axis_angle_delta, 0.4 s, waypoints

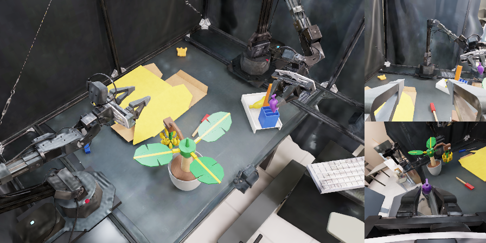R -270 -151 231, 4 95 -30, 92 -15 -35, 26. L 12 176 305, 4 -100 1, -99 -3 10, 63. Camera -510 512 918, 45 -44 -78, -71 -71 0

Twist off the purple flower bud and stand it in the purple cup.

right position: -0.7 -8.9 -4.8; rotation: 0.00 -0.66 0.75 15.2; gripper: 1.8
left position: 0.0 0.0 0.0; rotation: -0.98 0.01 -0.19 0.1
